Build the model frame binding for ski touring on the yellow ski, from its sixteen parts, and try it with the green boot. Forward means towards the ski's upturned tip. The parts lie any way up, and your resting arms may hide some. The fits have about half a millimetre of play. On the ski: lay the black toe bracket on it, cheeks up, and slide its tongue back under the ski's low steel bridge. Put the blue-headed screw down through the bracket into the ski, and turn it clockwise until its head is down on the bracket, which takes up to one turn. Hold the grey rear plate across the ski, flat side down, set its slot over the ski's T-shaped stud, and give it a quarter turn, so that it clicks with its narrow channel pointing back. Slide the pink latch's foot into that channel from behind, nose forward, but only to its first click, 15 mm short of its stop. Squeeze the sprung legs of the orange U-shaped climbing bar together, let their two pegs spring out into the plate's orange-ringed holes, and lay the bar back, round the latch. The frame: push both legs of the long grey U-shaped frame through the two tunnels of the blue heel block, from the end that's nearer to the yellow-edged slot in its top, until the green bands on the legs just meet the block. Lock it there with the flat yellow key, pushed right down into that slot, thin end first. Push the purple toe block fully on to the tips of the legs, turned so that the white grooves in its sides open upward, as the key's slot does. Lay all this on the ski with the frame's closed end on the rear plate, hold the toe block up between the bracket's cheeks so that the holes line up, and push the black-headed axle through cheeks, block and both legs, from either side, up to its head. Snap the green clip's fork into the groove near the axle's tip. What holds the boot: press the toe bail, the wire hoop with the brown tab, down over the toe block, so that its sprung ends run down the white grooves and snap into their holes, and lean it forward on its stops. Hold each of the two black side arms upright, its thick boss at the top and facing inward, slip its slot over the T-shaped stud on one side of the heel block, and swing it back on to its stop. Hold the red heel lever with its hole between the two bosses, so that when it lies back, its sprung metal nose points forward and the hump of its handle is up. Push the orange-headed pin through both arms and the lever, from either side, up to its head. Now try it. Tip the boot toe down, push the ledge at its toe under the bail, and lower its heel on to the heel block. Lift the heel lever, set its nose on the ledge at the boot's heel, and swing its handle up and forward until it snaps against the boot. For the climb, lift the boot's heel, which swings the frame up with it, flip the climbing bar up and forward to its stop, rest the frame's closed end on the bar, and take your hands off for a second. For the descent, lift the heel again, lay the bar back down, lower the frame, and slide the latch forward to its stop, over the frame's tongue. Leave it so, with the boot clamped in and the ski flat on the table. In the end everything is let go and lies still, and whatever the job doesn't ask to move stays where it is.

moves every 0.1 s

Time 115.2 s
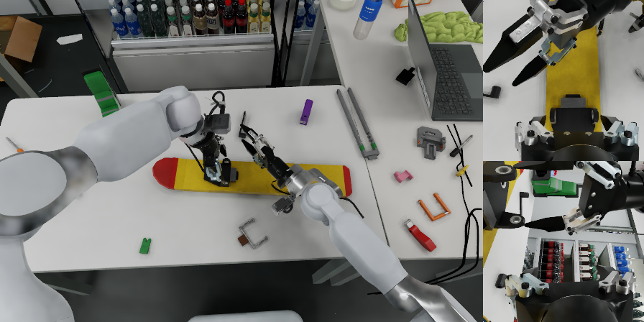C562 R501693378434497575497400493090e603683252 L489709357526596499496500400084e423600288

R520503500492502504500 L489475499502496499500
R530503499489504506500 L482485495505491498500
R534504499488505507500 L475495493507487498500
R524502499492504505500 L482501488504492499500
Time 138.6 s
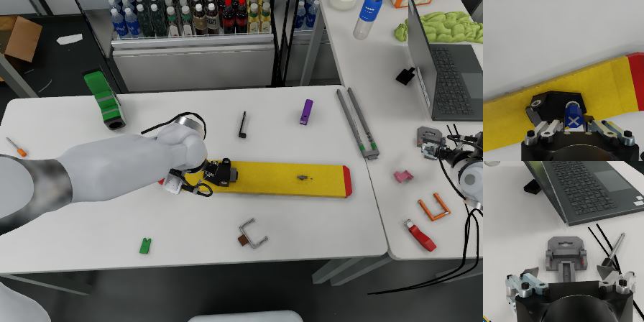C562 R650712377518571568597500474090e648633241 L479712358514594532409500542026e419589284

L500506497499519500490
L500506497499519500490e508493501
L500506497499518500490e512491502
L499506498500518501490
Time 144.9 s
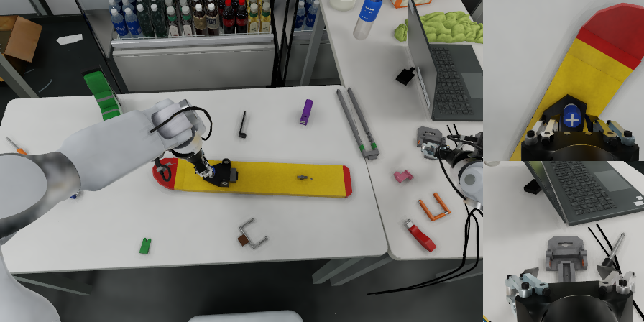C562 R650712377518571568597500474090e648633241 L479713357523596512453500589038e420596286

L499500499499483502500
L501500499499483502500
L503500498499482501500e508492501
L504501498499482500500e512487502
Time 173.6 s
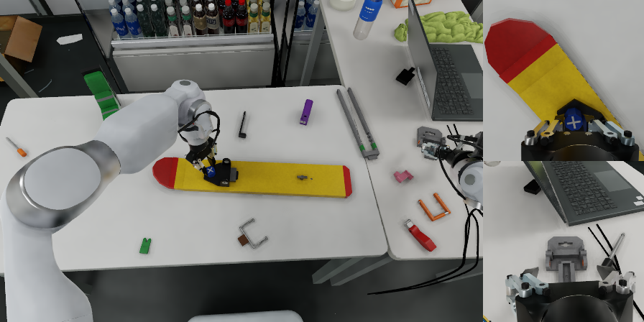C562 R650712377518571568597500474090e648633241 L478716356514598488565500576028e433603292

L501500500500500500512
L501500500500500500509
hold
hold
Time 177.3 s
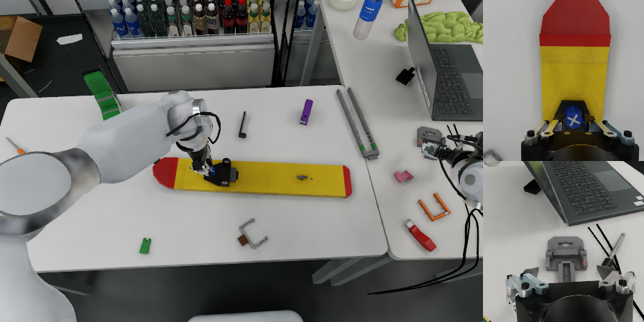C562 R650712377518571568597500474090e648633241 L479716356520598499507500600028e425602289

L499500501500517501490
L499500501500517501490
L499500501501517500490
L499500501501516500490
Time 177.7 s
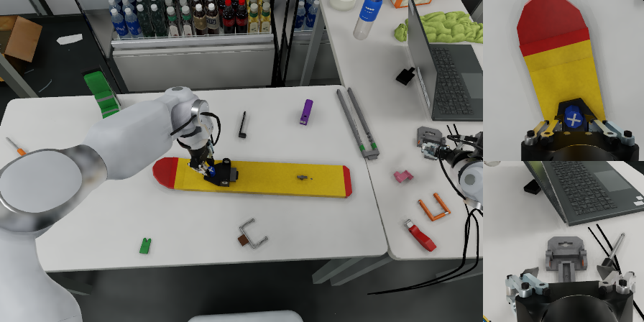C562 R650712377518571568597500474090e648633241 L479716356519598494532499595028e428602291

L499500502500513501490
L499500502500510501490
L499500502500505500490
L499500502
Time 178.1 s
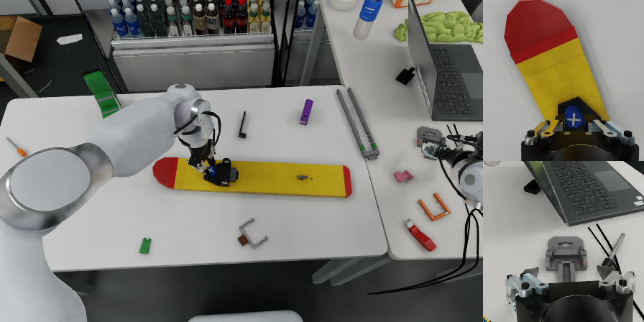C562 R650712377518571568597500474090e648633241 L479716356518598491543500590026e430602291

L499500502
L499500502
L499500502
L499500502
L499500502
L499500502
L499500502
L499500502
L499500502
L499500502
L499500502
L499500501501504500490
L500500501500508500490
L500500500500513500490
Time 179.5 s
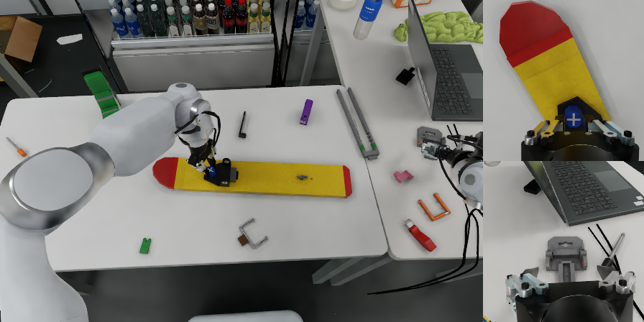C562 R650712377518571568597500474090e648633241 L479716356518598490551500586026e431603292

L500500500500516500490
L499500499500517501490
L499500500500517501490
L499500500500517500490
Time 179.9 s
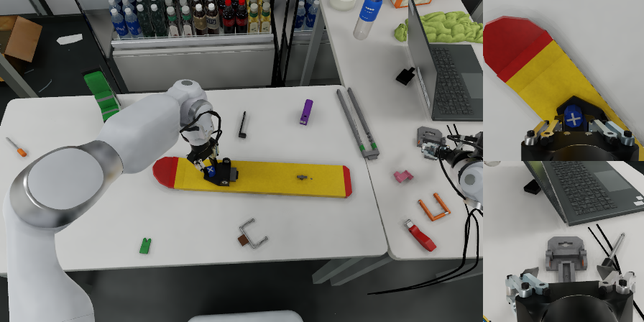C562 R650712377518571568597500474090e648633241 L479716356515598486571500571028e434604293

L499500500500516500490
L500500500500513501490
L500500500500511501490
L500500501500506500490
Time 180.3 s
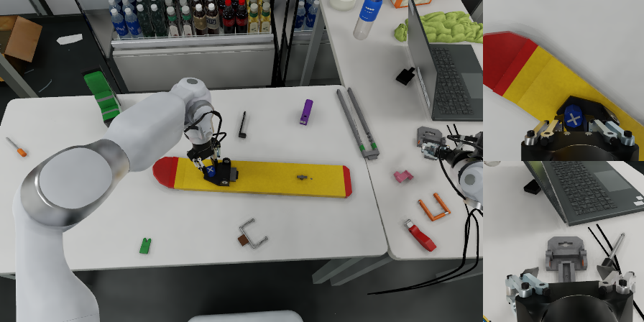C562 R650712377518571568597500474090e648633241 L479716356511598483582500557028e436604293

Le498504500
hold
hold
hold
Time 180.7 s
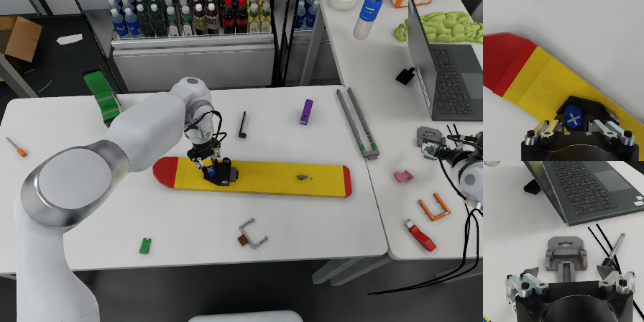C562 R650712377518571568597500474090e648633241 L479716356511598483583500556027e436605293

hold
L500500500500500500514
L500500500500500500512
L500500500500500500508
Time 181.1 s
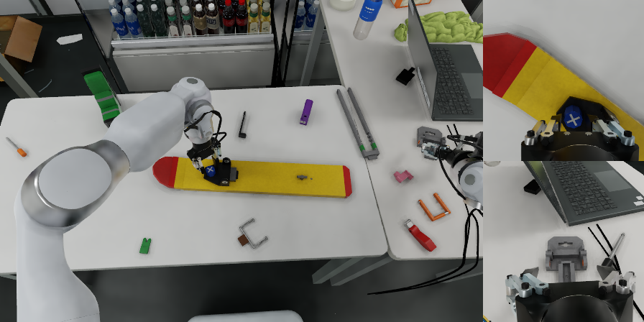C562 R650712377518571568597500474090e648633241 L479716356511598483583500556037e436605293

hold
hold
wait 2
L500499500501496501500
L500499500503492502500
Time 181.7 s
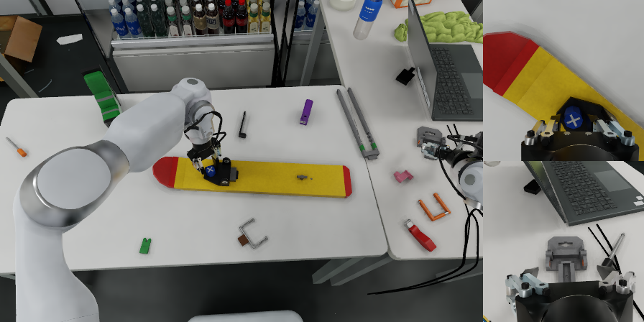C562 R650712377518571568597500474090e648633241 L479716356511598485580500560038e436605293

L501497500504489503500
L500497499505488505500
L500498499505487505500
L500498498505486505500
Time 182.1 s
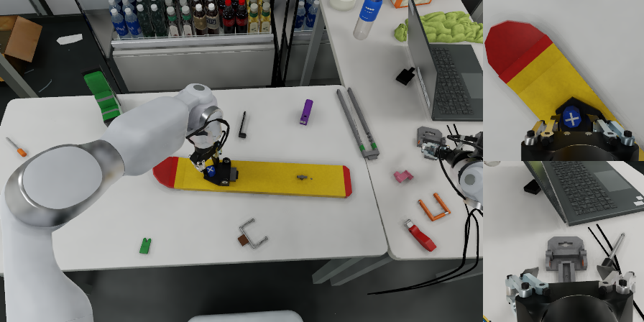C562 R650712377518571568597500474090e648633241 L479715357506600494566500575038e435600292

L500499498505485506500
L500499498504485506500
L501500498503486506500
L501500499504486506500
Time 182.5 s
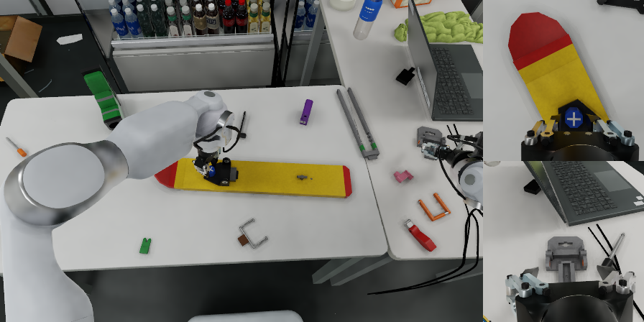C562 R650712377518571568597500474090e648633241 L478715357497600501546500589038e436598292

L502500499504486507500
L501500498503486507500
L501501499502486507500e510508503
L499502501502486507500e511511504
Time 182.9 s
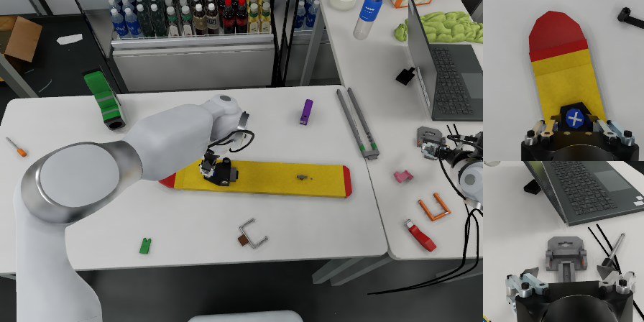C562 R650712377518571568597500474090e648633241 L478716356486599503526501597038e441599293

L503503500502488505500
L503501500501491504500
L501500500500495502500
hold
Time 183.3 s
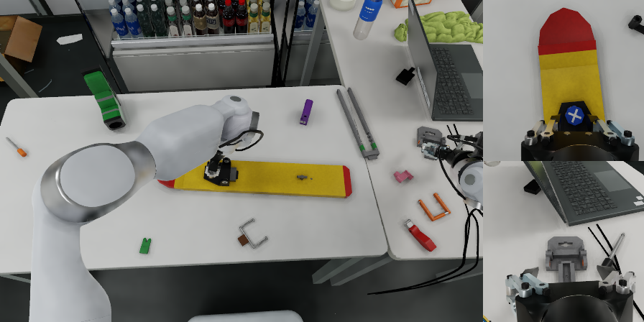C562 R650712377518571568597500474090e648633241 L479716356481598502515500599038e445601294

hold
hold
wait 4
L500500500500500500473
L501500500500500500473
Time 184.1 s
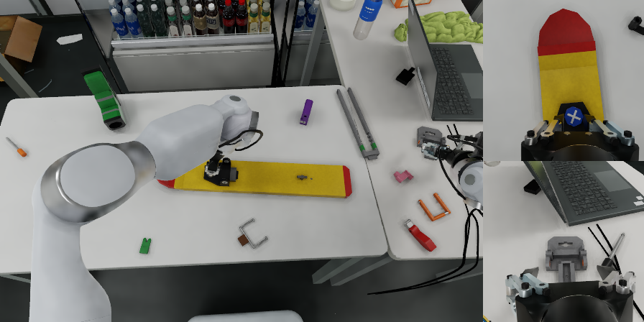C562 R650712377518571568597500474090e648633241 L479716356481598503515500599029e445601294

L501500500500500500483
L500500500500500500484
L500500500500500500484
L501500500500500500484
L501500500500504500490
L500500500500508500490
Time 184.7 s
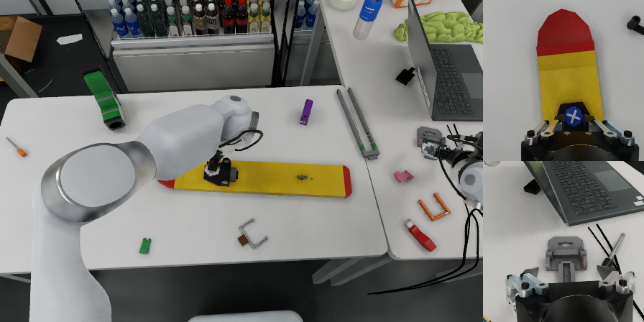C562 R650712377518571568597500474090e648633241 L479716357481598503518501598028e445600294

L500500500500514500490
L500500500500517500490
L500500500500517500490
L500500500501518500490
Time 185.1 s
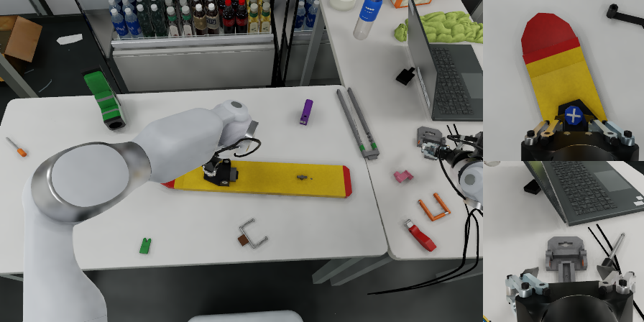C562 R650712377518571568597500474090e648633241 L479716356482598507541501591027e443598294

L499500500501518500490
L499500500500517500490
L499499501500514500490
L499499501501511500490
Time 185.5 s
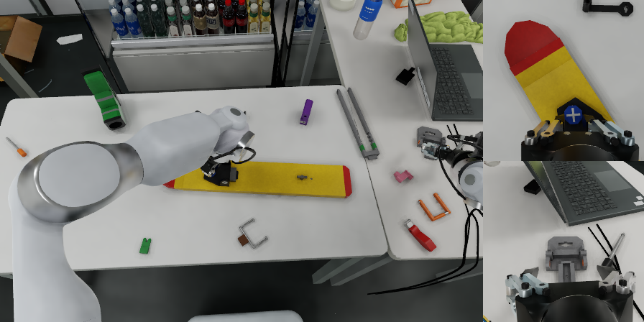C562 R650712377518571568597500474090e648633241 L479716356484598511559501580026e441595293

L499500501501506500490
Le503495499
Le504495499
L498499501
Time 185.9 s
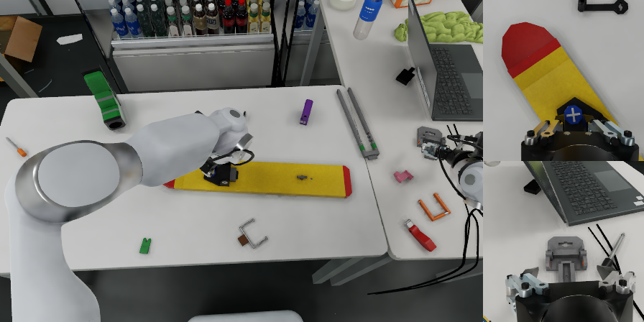C562 R650712377518571568597500474090e648633241 L479716356485598511562500579026e441594292

L498499501
hold
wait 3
L499500501500504500490
L500500501500508500490
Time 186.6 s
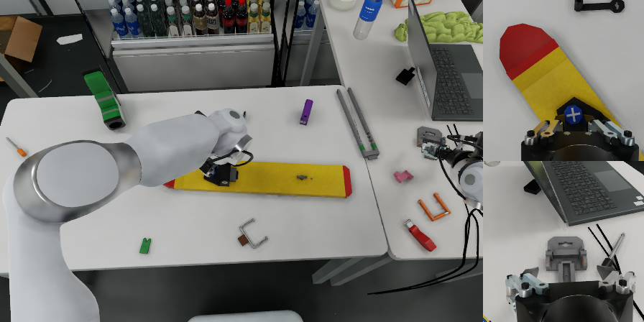C562 R650712377518571568597500474090e648633241 L479716356486598512566500575026e441593292

L500500500500512500490
L500500500500516500490
L499500500500517500490e506484496
L499500500501517500490e510481496
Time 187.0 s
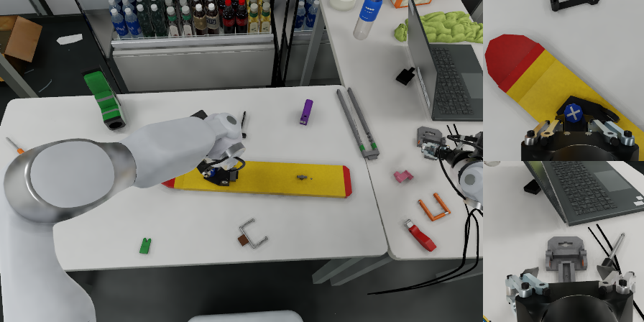C562 R650712377518571568597500474090e648633241 L479716356489598515581500558026e441589291

L498500501501516501490
L499500501500516500490
L499500502501513500490
L499500502501510500490e512487497
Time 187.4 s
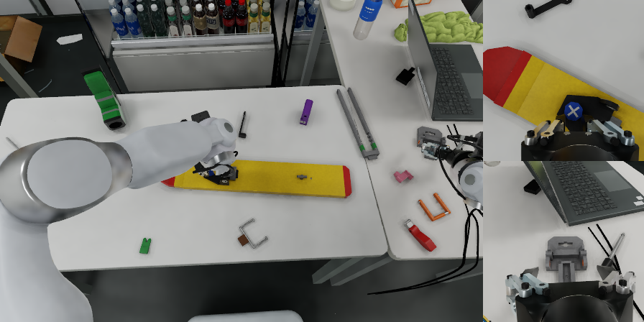C562 R650712377518571568597500474090e648633241 L479716355493598517592500539024e442585290

L499500501500505500490e514489498
L498500502
hold
hold
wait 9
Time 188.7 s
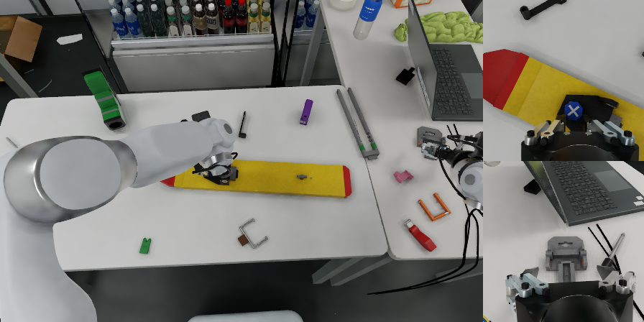C562 R650712377518571568597500474090e648633241 L479716355493598517593500536024e444583289

L500500501501500500518
L500500501501500500518
L500500500500499500513
L503499499e506497500
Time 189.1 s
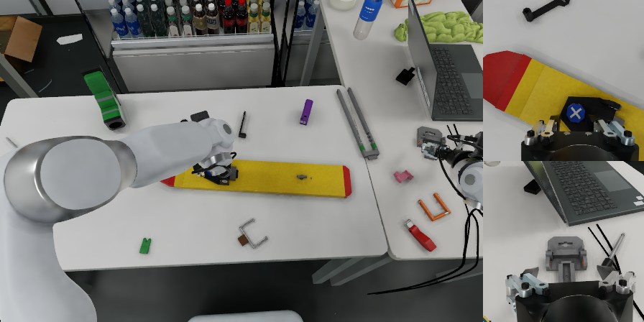C562 R650712377518571568597500474090e648633241 L478716356493598517593500537039e445582289

L503493498e507491497
L502486498
L502482496
L503481494
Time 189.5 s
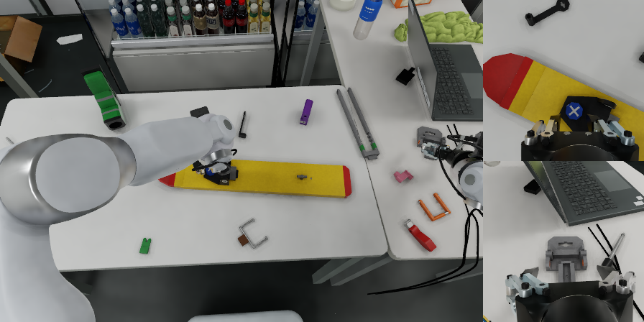C562 R650712377518571568597500474090e648633241 L478711355492598518593500537039e446578288

L503489495
L502496498
L501501497
L501501497
L501501498
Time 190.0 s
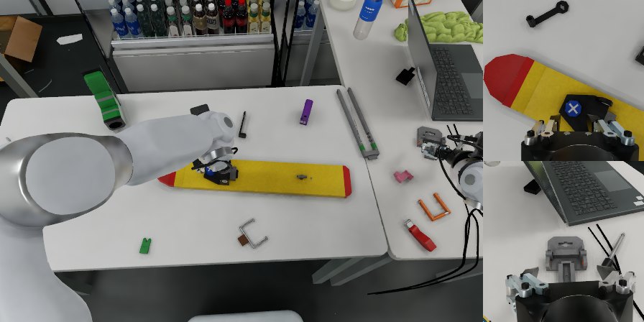C562 R650712377518571568597500474090e648633241 L479709355493598518593500537039e445576287

L501501498
hold
hold
R501504505
R502508510
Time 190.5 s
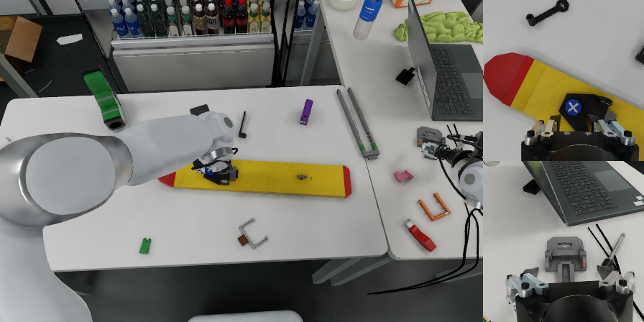C562 R650713378518571568597500474090e647633242 L479709355493598518593500537039e445576287

R502512514
R504512513
R504510511
R504506508
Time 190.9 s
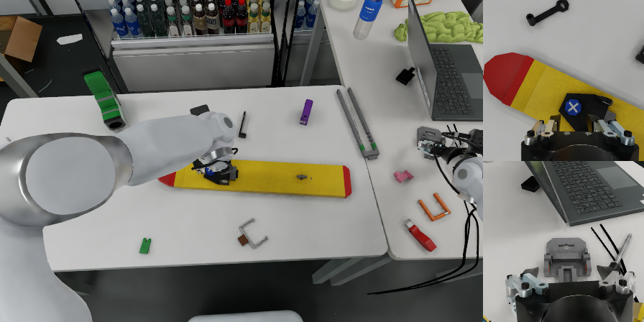C562 R651718383518571568597500474090e644637247 L479709355493598518593500537039e445576287

R502505507
R502505506
R501505506
R501504506
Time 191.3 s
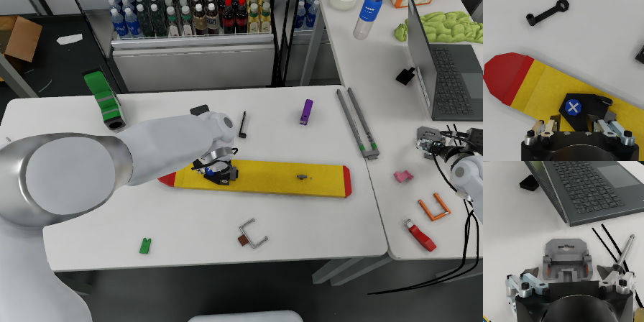C562 R652720385518571568597500474090e643638249 L479709355493598518593500537039e445576287

R501503505
R501503504
R501503505
R500502504
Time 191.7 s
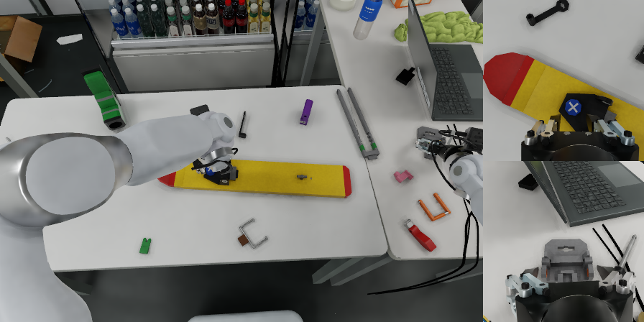C562 R652721386518571568597500474090e642639251 L479709355493598518593500537039e445576287

R500500502
hold
hold
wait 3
R499500501500501500472
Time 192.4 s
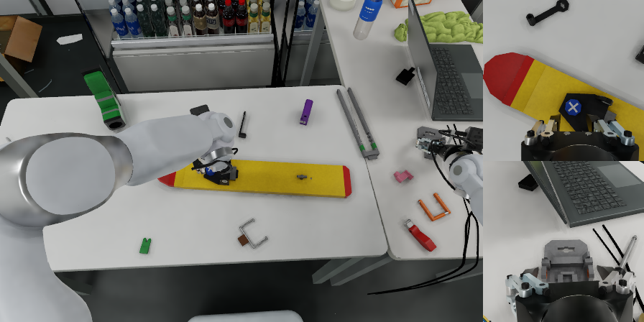C562 R652721387519571568596500474086e641639251 L479709355493598518593500537039e445576287

R499500501500501500472
R498500501500500500481
R500500500500500500488
R500500500500500500487
R500500500500500500487
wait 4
R500487500 L503489499499500498500
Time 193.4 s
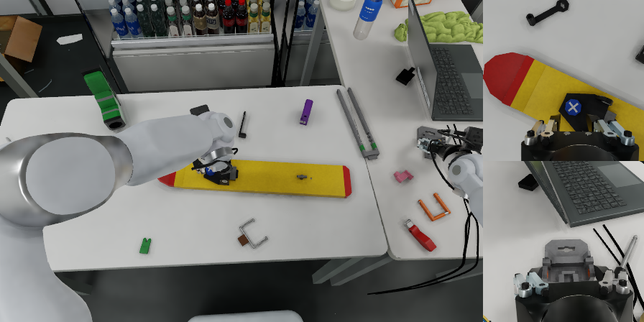C562 R652721387519571568596500473076e642639251 L479708354494598517593500537039e445576286

R500474500 L505479499498498496500
R488469497 L510480504498495492500
R476475493501499500490 L515488506497493489500
R471484493500497501490 L512494506497494491500
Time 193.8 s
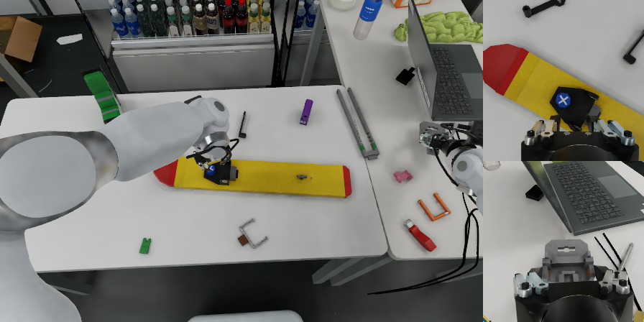C562 R647711385519571568596500474076e644635247 L484702354504599513590491543039e441575285

R470490491500497501490 L511496506498495491500
R469493488 L513496505497494490500
R463496487500497500490 L513496505497493490500
R474499492500497500490 L508497505498496494500
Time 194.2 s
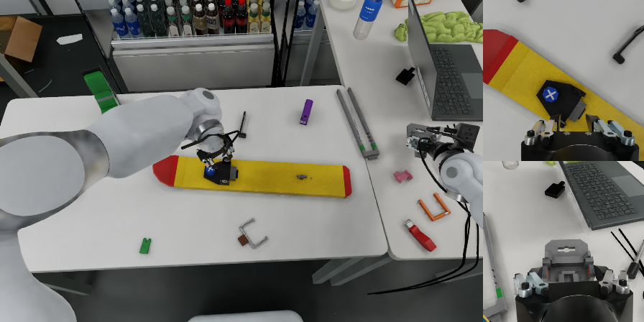C562 R635708380517571569597500477076e646634244 L489701356516598509584481551039e437578286

R476498491 L508497504498496494500
R472498487500498500490 L512497505497494491500e485514503
R462498487500496501490 L513497506497493490500e482517503
R477499491 L509498504498496494500
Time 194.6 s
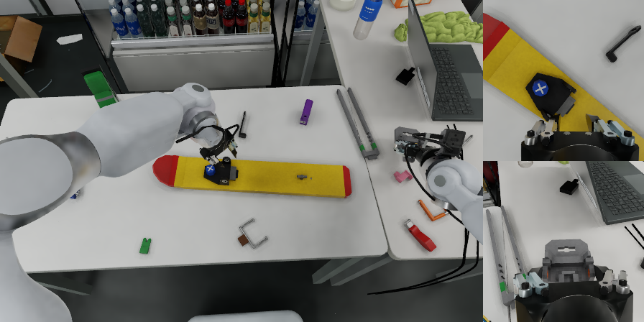C562 R624707376515570569598500479076e647634243 L493700357526596507578474557039e432583286

R476500491 L509497504498496494500
R472499488500499500490 L513496504497494491500
R462499486500497500490 L513497506497493490500e485516502
R475500490 L508498505499496494500e487514501
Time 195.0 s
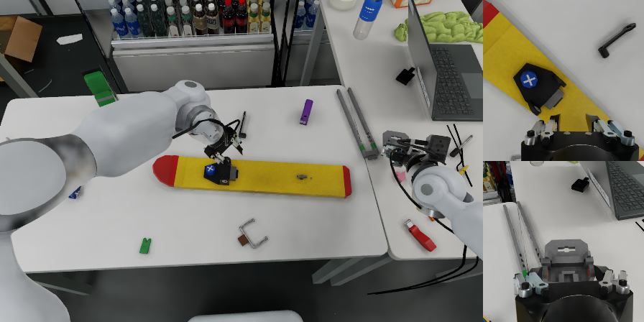C562 R614706372514570570598500480076e647634243 L498699358536593506570468564039e429587287

R474500490499497501490 L508497504498496493500
R470500488 L512496504497495491500
R463499486500497500490 L512497505497493490500
R474501491 L508498504498496494500
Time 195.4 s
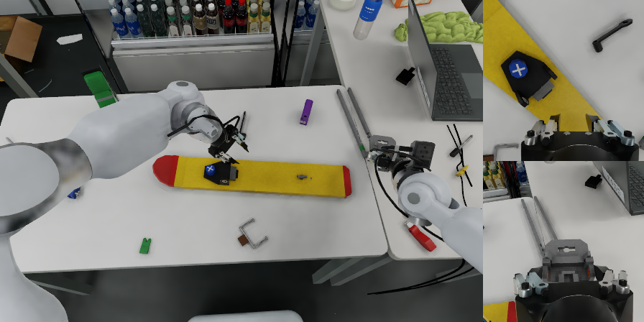C562 R603705368512570570599500483076e646635243 L503698359547588506562463569039e426591287

R475501490 L507498504498496494500
R471499488500499500490 L512496505497494491500
R459500486499496501490 L513497505496493490500
R474501490 L507498504498496494500
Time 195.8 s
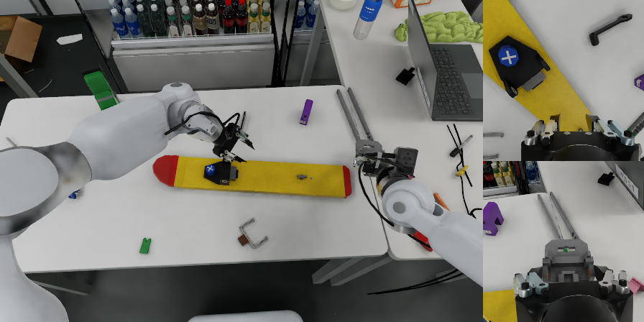C562 R592704363510571570599500485076e645637245 L508697361556583506552459575039e424595288

R476501490 L507498505498496494500
R471500488500499500490 L511496506497494491500
R460500485500497501490 L512498506497493490500
R475501490 L507499504498496494500
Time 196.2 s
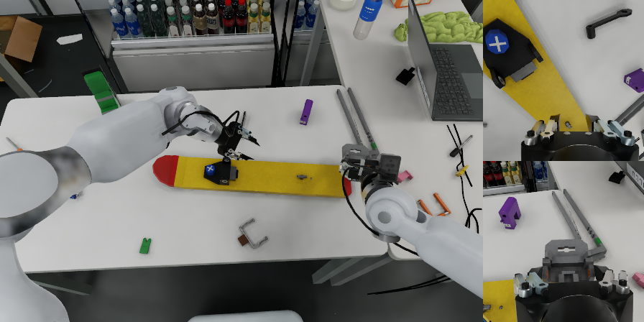C562 R581704359509570571599500487076e643639248 L512696362565576508542457580039e423599288

R475501490499498500490 L508498503498496494500
R471501488499498500490 L511496505497494491500
R461500485500496501490e490516508 L512498504497494490500
R476501490e493513503 L507499503498496494500
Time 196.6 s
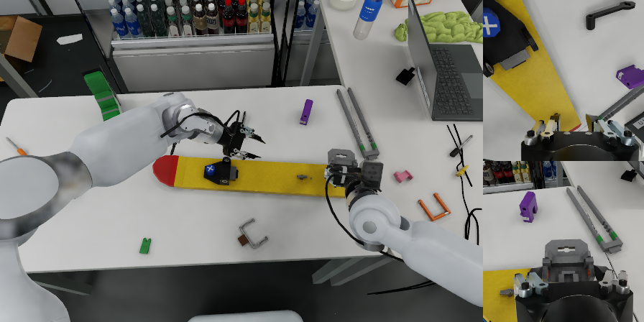C562 R572703355508570571599500489076e640643250 L517695363572569510532455584039e421602288

R475501490 L507498504498496494500
R471499488500499500490 L511496506497494491500e494516499
R461499485499497501490 L512498505496493490500
R476501490 L507499503498496494500
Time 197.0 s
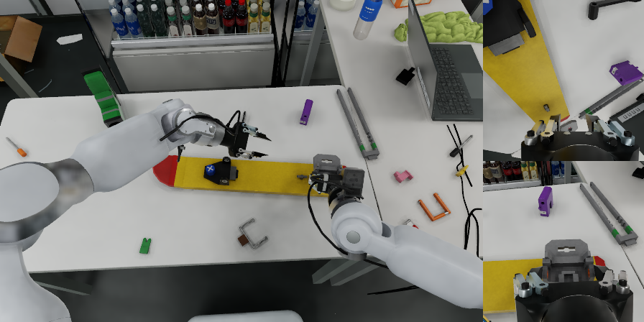C562 R561703351507571570600500491076e636647254 L521694365579560513520456587039e420608288

R476501491500498501490 L508498504498496494500
R471501488500498500490 L512496506497494490500
R464502485500497500490 L512498504496493490500
R479502491 L505500503498496495500
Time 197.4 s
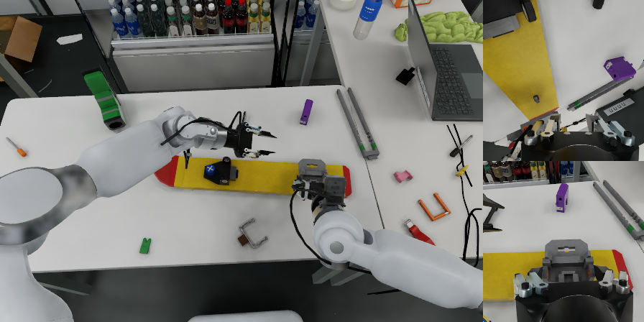C562 R549703346505570571600500494076e631652259 L526692366584551517508457590039e419613288

R487510494 L509497503497495492500
R489515495499499500490 L514495505496493489500
R489515494 L511500503496495491500
R496510497 L511498503497495492500
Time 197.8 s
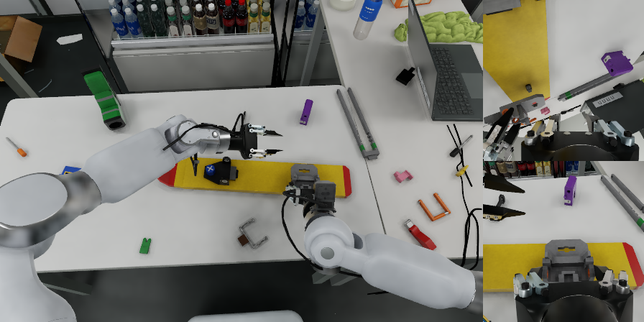C562 R545707344503571571600500495076e628654260 L531691368589540522495461592039e419618288

R499508498 L510497505498494492500
R500509499 L510498502498496493500
R500507499 L508500501497497494500
R500505499 L505499502498498496500e504500502
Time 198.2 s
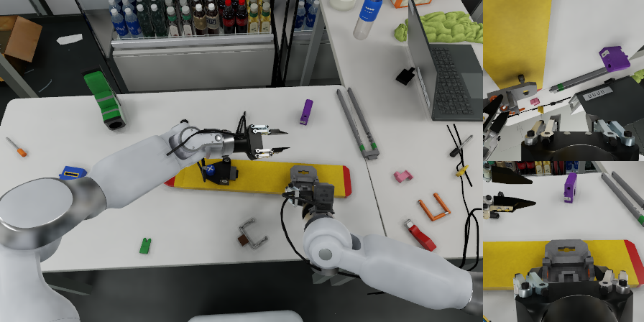C562 R545709344504571570600500495076e628655260 L535690369591532526486465593039e419621288

R500503499 L504499503499497496500e504499502
R500502499 L504499503499497496500
R499502499 L505500501498497496500
R499502499 L506500501498498496500
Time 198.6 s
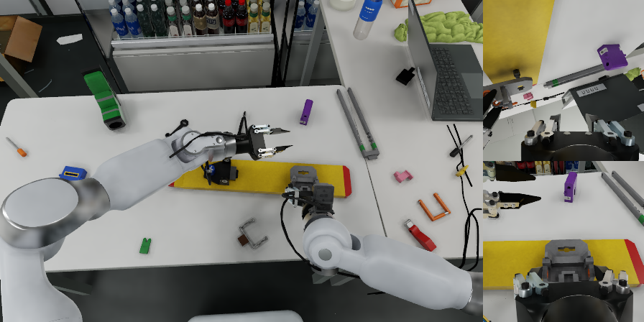C562 R545710344504571570600500495076e628655260 L537689370592527529480468593039e420622288

L504499500
Re501496502
Re501496502 L499500502
L499500502
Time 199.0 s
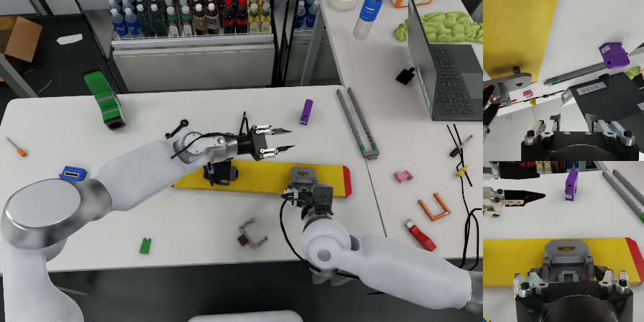C562 R545710344503571570600500495076e628654260 L537689370592526529480469593039e421623288

hold
hold
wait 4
R500506500
R500511500500502499490
